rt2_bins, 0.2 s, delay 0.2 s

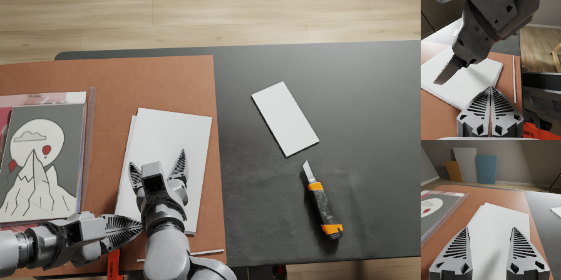R 418 133 43, 72 21 -66, 28 -96 0, 118. L 260 168 29, 20 -62 -76, -95 -31 0, 0. Base. Camera 230 13 785, 31 -1 -95, 2 -100 2

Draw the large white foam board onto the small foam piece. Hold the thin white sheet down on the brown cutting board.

0 127 130 125 129 128 128 0 129 129 128 128 127 128 255 128 128 128
